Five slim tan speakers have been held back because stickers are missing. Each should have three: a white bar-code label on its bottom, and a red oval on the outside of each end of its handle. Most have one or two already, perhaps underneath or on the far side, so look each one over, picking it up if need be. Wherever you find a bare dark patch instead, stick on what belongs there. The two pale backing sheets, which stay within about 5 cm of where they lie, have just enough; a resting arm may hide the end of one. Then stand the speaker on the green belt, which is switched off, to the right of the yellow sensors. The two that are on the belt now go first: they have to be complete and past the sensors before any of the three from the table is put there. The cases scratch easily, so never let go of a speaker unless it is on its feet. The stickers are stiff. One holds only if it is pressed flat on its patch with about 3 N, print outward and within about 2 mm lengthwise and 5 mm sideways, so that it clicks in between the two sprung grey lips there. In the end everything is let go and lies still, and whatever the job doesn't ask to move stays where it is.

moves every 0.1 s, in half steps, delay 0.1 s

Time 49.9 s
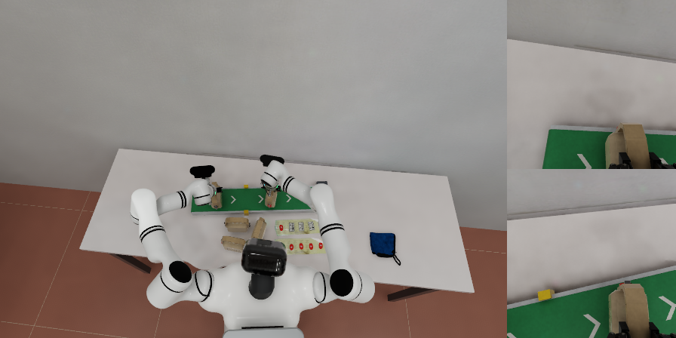C561 R516815402506596528598500479022e551720346 L450814403497588548600499507022e411715339

R502500502500500500479 L501504494498500500479
L501504494
L499504496
L499504496
L499504496
L499504496
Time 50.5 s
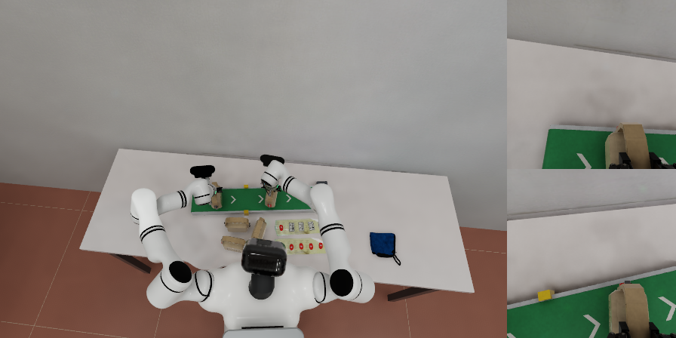C561 R516815402506596528598500479022e552719346 L450814403497588547600499507022e411714339

L499504496
L499504496
L499504496
R502488500 L499488496
R502476500 L499472496
R508454501 L508436497501502494490
R514436500 L514402502504504489490
R543454504500498500490 L521412495503506481490
R566478507 L525434488502508475490
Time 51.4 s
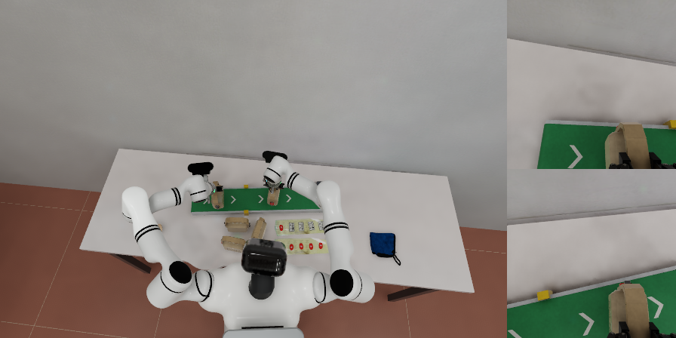C561 R520806402506596527598500480022e557715347 L453803399504589545600493505022e407707337

R567496502500498500490 L522454483503508477490
R565496505 L522458483503506477490
R567496504 L530456482500508474490
R565496505502498500490 L526458484500508476490
R563496505 L524458484501506478490
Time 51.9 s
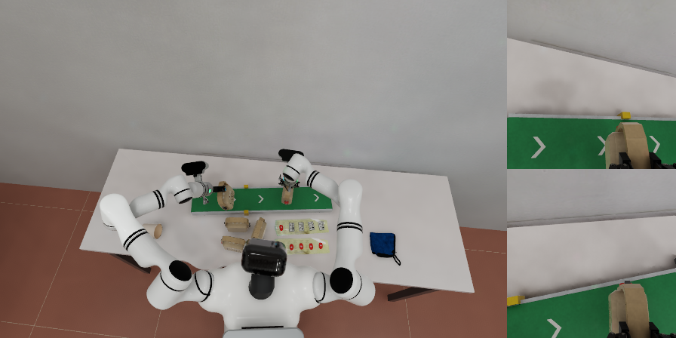C561 R538805402506596527598499482022e574713345 L462791392529586543595469496022e397700327

R565496505500498502490 L530456482500508474490
R563496503 L528458486500506476490
R563496503500498502490 L526460484499504476490
R563496503 L533458477498508474490
R563496505 L529462480499506476490
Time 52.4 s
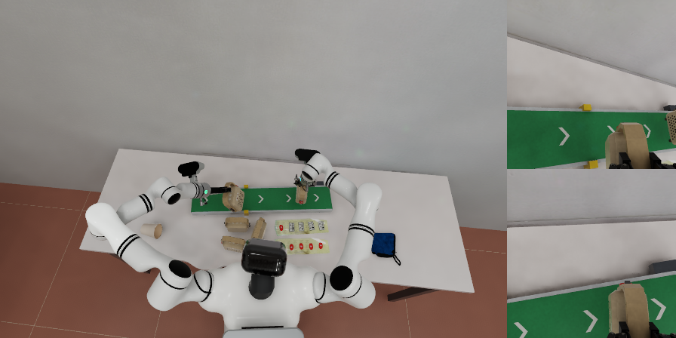C561 R553805403505596527599499485022e585712342 L470782386549579538587451490022e392699321

R561496503502500502490 L525466478497506476490
R559496503 L529462476496508474490
R559498503500498502490 L528468474495506477490
R533496503 L516484484496502486490
R519508503 L515482490498502488490
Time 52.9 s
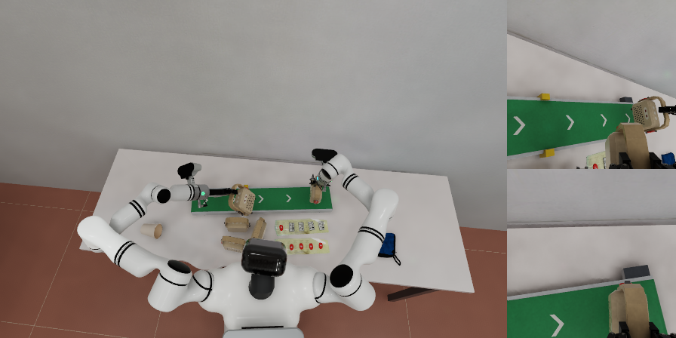C561 R570805403505596527599499486022e595712337 L478774379566568532574434486022e387706314

R513516504 L519474489500504486490
R514520502 L519476489500504486490
R510516503 L515484490498504488490
R507512503 L511484494499504490490
R505508503 L510488497501502492490
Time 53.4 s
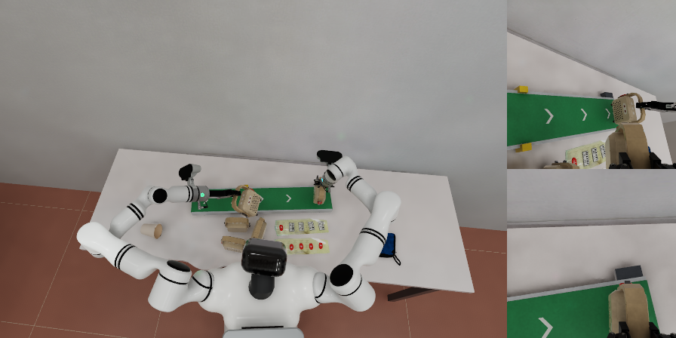C561 R573809403504596527599500486022e596714336 L481770376574561528567427484022e386710312

R498510502 L508488499501500494490
R494512503 L508488497501502494490
R494514501 L510484497501504494490
R494514503 L510488497499502494490
R496508503 L506490499
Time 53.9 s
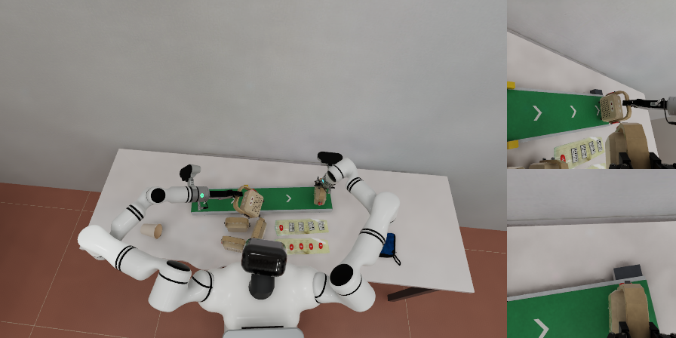C561 R574812403504596527599500486022e596715336 L483768375578557526562423484022e386713311

R496502503 L502494502
R494498503 L501494504
R494498503 L501494504
R494498503 L501494504
R494498503 L501494504
R496498501 L500496502
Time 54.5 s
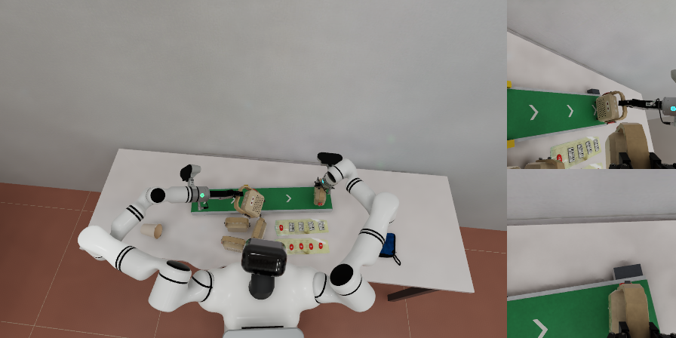C561 R574813403504596527599500486022e596716336 L484767374578557526561423484022e386714311

R496498501
hold
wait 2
R500504502
R500508502
R500510500
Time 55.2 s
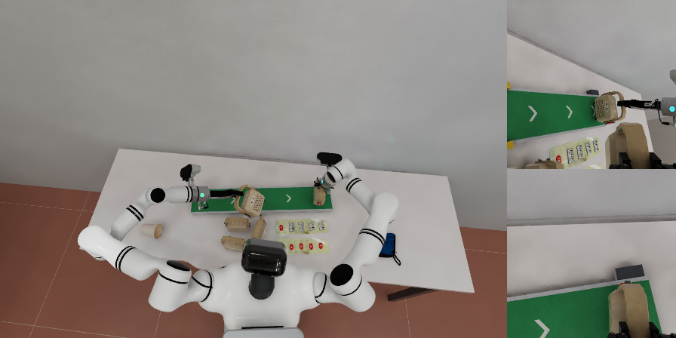C561 R574813403504596528599500486022e596716336 L484767375578556526561423483022e386714311

R502510498
R504510497
R504512497
R501512496
R501512496
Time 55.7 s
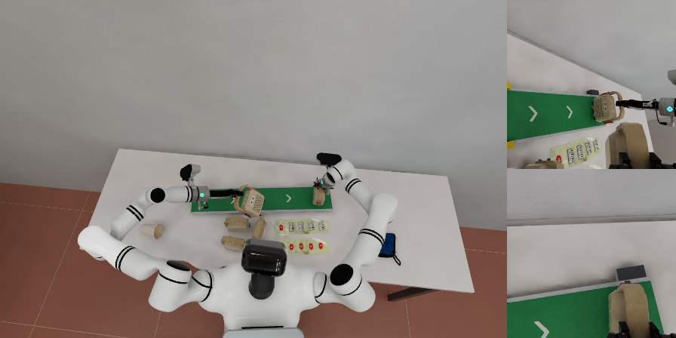C561 R573815404503596528599501486022e596717336 L484767375578556526561423483022e386714311

R502510498
R500500500
R500500500
hold
hold
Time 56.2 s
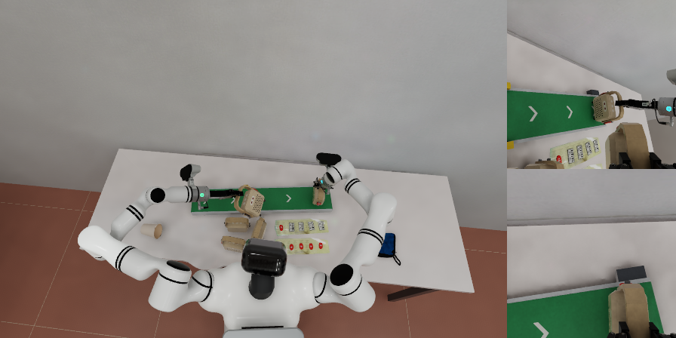C561 R574815404504596528599500486022e595718336 L484767375578556526561423483022e386714311

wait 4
R500502498
R500504498
R500504498502500500521
R500504498502500500521
R502502498500500500518
R504500501
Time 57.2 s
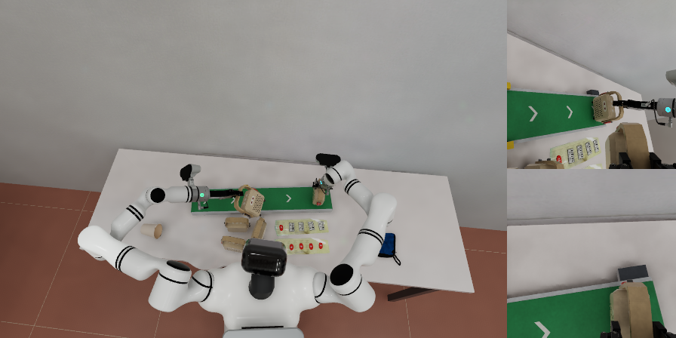C561 R573815404503596528599501486040e595718336 L484767375578556526561423483022e386714311

R504500501
hold
hold
R499484494
R499468490
R497436480501498506500
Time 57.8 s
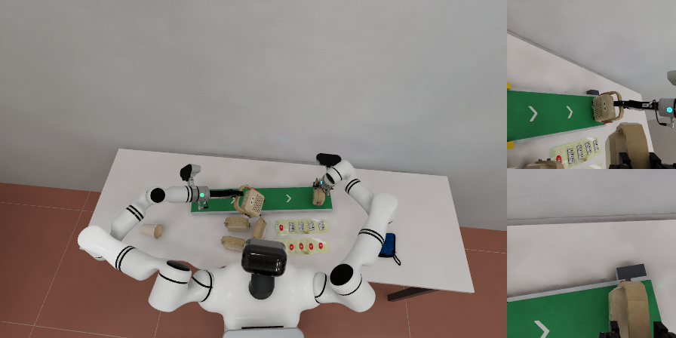C561 R573813403504596528599500486042e598716334 L484767375578556526561423483022e386714311

R492412471502498514500
R495420462504498526500
R496438456503498534500
R497450450501500536500
R491450453502500538500
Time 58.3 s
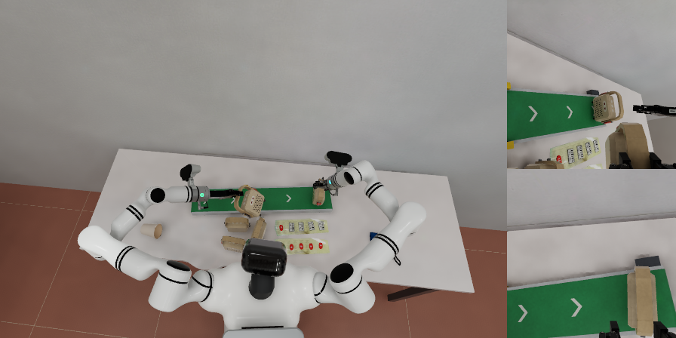C561 R568796394482594529597522491042e609709324 L484767375578556526561423483022e386714311

R487456451502500538500
R487462449500500538500
R482468448498498539500
R478470447498498539500
R472478447498498539500
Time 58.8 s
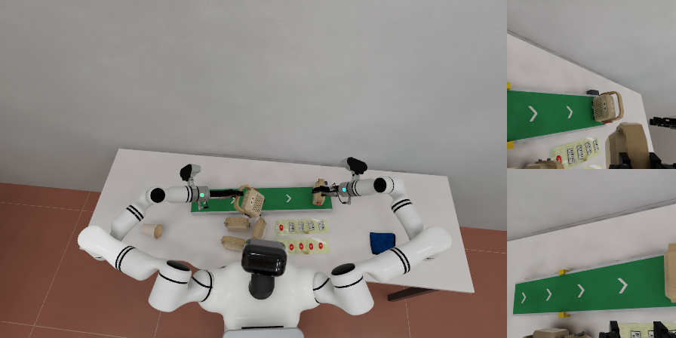C561 R562784383450581530584554495042e619711307 L484767375578556526561423483022e386714311

R466482444496498541500
R459488443496496541500
R458490446496496541500
R454492446496496541500
R452492448496494541500
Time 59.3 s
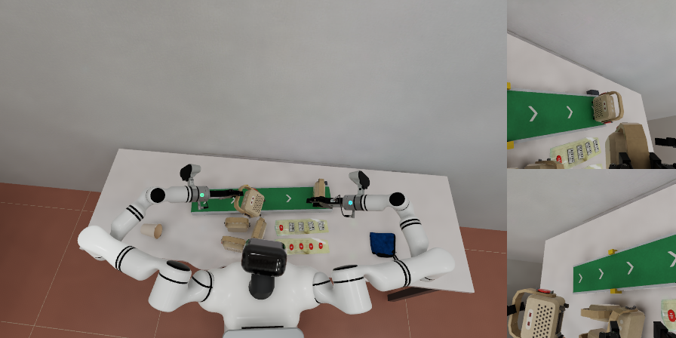C561 R552779369424559525561579499042e621723296 L484767375578556526561423483022e386714311

R450492449496494541500
R450490449496494541500
R452490450496494541500
R457492458497494535500
R467494468496496527500
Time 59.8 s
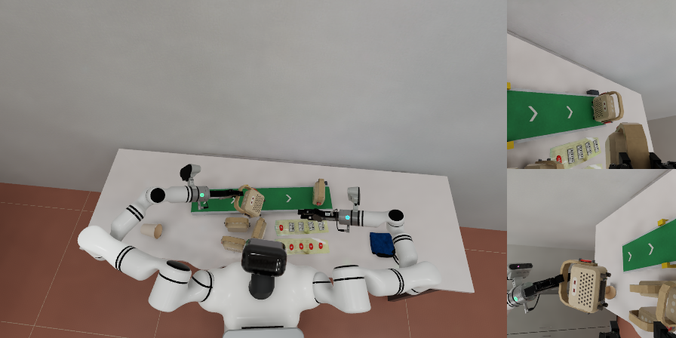C561 R540777356407531519531595500042e617737290 L484767375578556526561423483022e386714311

R474494473497496521500
R478496477499496518500
R481496481498498516500
R484498484498498512500
R488498488497498510500
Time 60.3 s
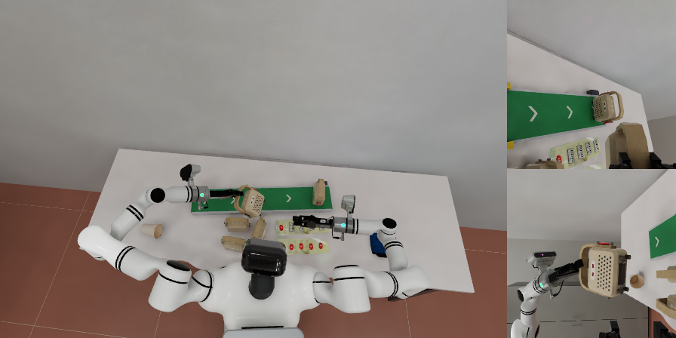C561 R534775350402515515515599499042e613745288 L484767375578556526561423483022e386714311

R493498491499498508500
R493498493499498508500
R491498491499498508500
R488498490499498508500
R491498491499500506500
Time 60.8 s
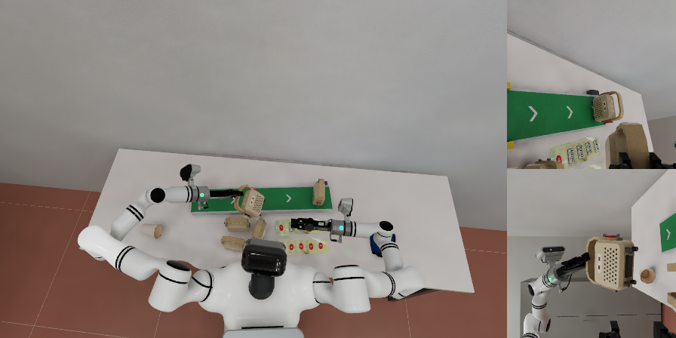C561 R532775347401508512508600499042e611748288 L484767375578556526561423483022e386714311

R495500497
hold
hold
hold
R500508502499500496500
R503516504501500490500
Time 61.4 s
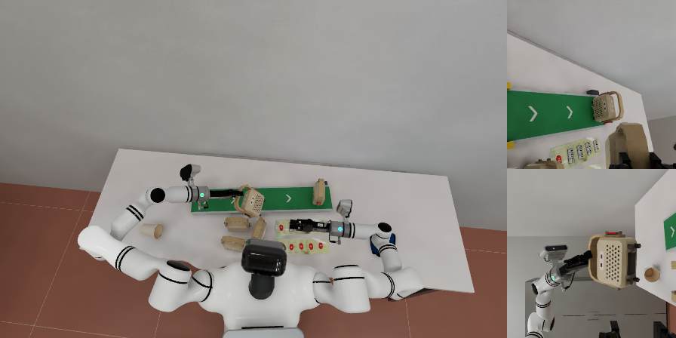C561 R531775347401507513506600498042e610749288 L484767375578556526561423483022e386714311

R507534509499500476500
R510548513499500466500
R512556516500498462500
R512558516498498460500
R513556518498498458500 L498502498499498496490
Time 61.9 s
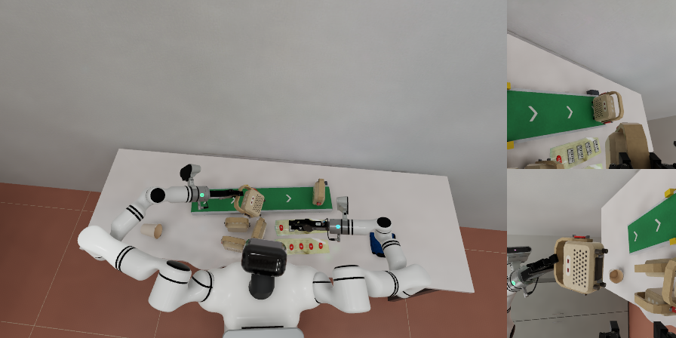C561 R532785349405530512530595496042e614743290 L484767375578556526561423483022e386714310

R512556516500498458500 L497502496499498494490
R515556518502498457500 L496506488498496488490
R515556518500498460500 L494508485497494482490
R513554518500496460500 L491514479493492477490
R513554518500496460500 L489514477492490473490
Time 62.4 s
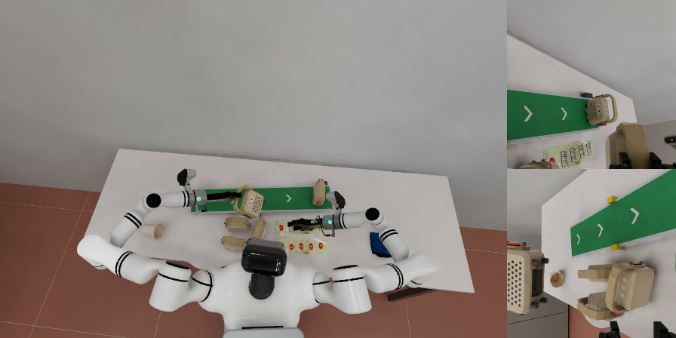C561 R535801353422562509562578493042e617734297 L482767373582549529555418485022e385720304

R511552519502496459500 L488514475491490469490
R511552519502496459500 L488514473491492469490
R509550519502494459500 L490512475491492469490
R507548521502492459500 L490510475491492469490
R503548520502492461500 L490510475491494469490
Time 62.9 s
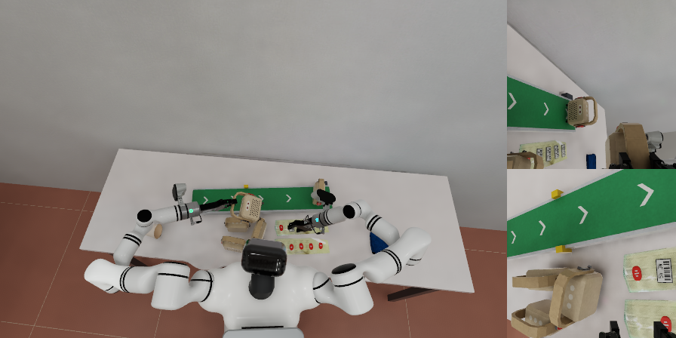C561 R539817356453588506588547492042e613727314 L478771367590528533532406493022e389737290

R500550516500492462500 L490508475491494469490
R500550512498492462500 L493506477491496469490
R498544514499494468500 L493506479494498473490
R496530511501494478500 L496502484497498480490
R499526506499496480500 L498498488498498484490
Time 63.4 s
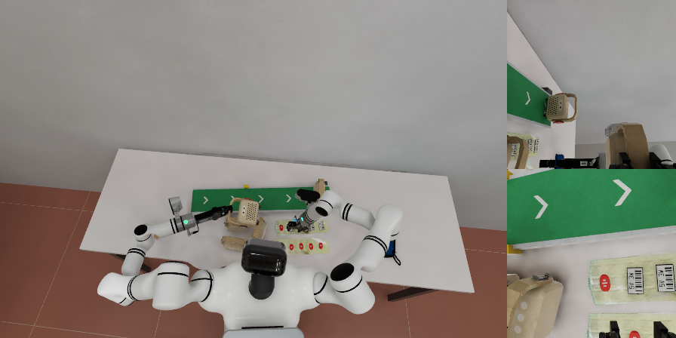C561 R540828358479598503598521495042e601727329 L475774362593511535512401498022e395746284

R501524506499498482500 L499498490498500486490
R499522504500496484500 L499500492496500488490
R501518504498498488500 L501498494499500490490
R501514504499498490500 L503496493499500492490
R501510504499500492500 L503496495
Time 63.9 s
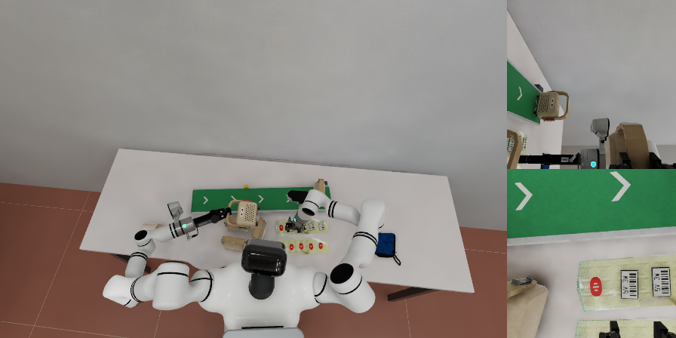C561 R540834359493600501600507496042e591729335 L474774361593503536504400500022e398750283

R501510504499500492500 L501496494499500494490
R503512504501500490500 L499498494499500492490
R503512504501498490500 L499500494499500492490
R500506502 L501496496
R503502504 L506494497
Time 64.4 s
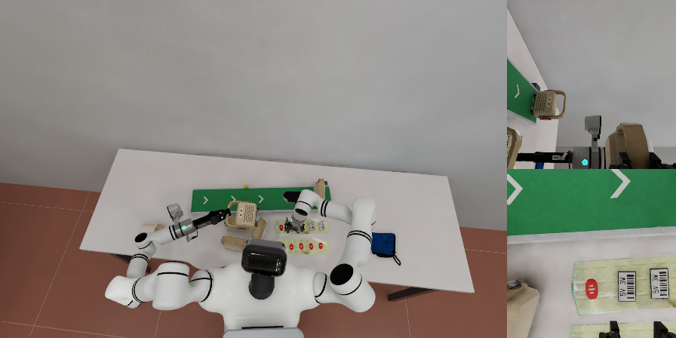C561 R540836359499600501600501497042e586731338 L473775360593501537500400501022e399751282

R502502502 L504494497
R502500502 L504494497
L504494497
R505500503 L504496499
hold
hold
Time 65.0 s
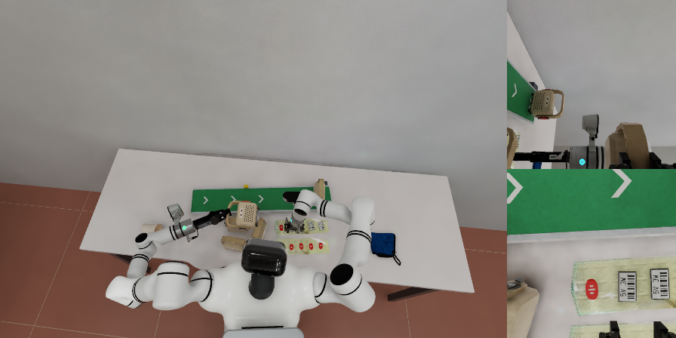C561 R540837359500600501600500497042e585731338 L474774360593500537499400501022e399751282

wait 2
R501504506
R499506510
R495508509
R493508507
R493508509
R493506509
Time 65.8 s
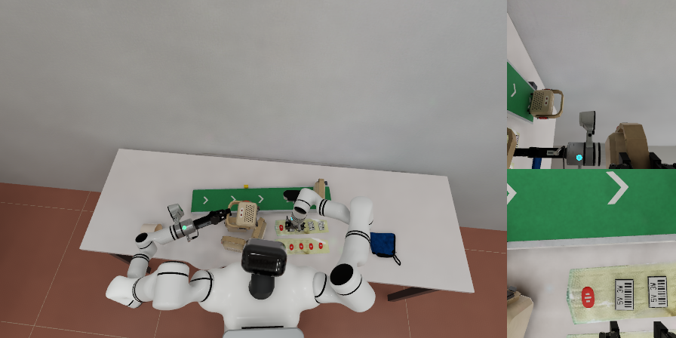C561 R541838362501600501600499497042e584732338 L474774360593499537499400501022e399751283

R493508509498502502500
R493508509
R493508507
R491508507
R493510509
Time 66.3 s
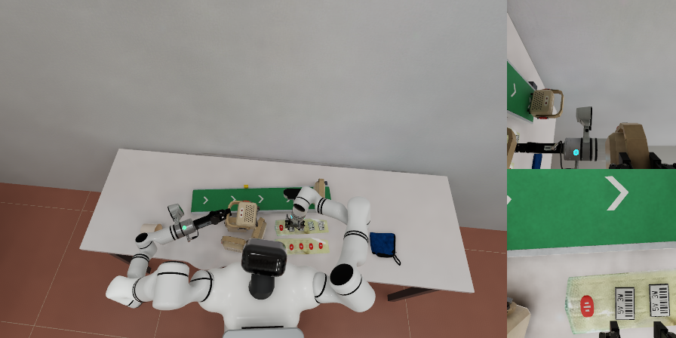C561 R542840364501600501600499497042e583733338 L474774360593499537499400501022e399751283

R493508509
R493508507
R491510507500502502500
R493508507
R493510507
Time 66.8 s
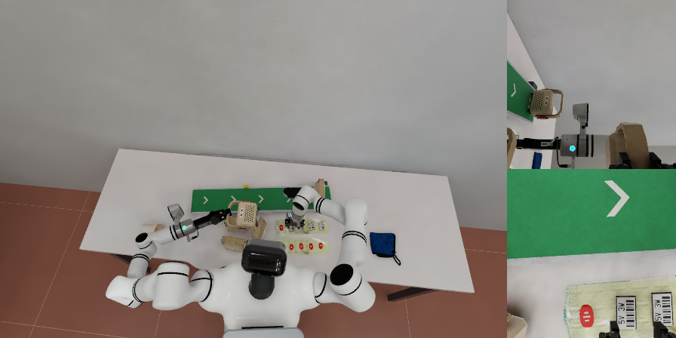C561 R542843366501600501600500496042e581735338 L474774360593499537499400501022e399751283

R493510507
R493510505
R492510503
R492514503
R492512501
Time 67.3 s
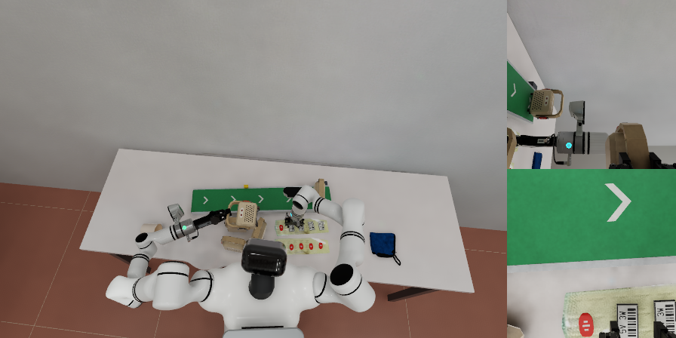C561 R542845368501600501600500496042e579736338 L474774360593499537499400501022e399751283

R494512499
R494512499
R493512497
R493510497
R495510497
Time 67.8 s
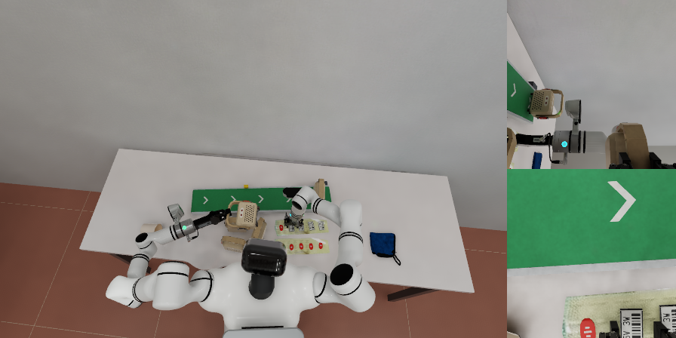C561 R541848369500600501600500496042e577738338 L474774360593499537499400501022e399751283

R497508496
R497508496
R498508498
R498508498
R498508498
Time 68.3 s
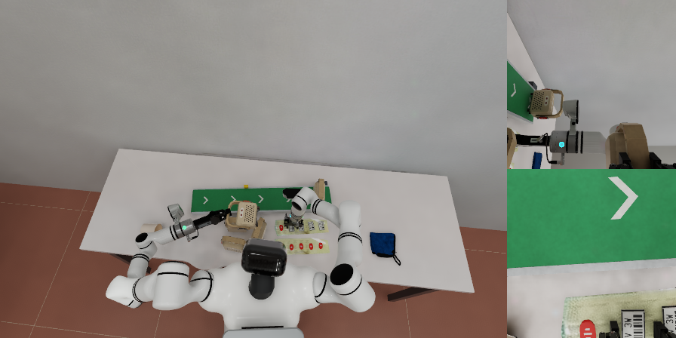C561 R541849368500600501600500496042e577739337 L474774360593499537499400501022e399751283

R498508498
R498508498
R500500500
hold
R500498500
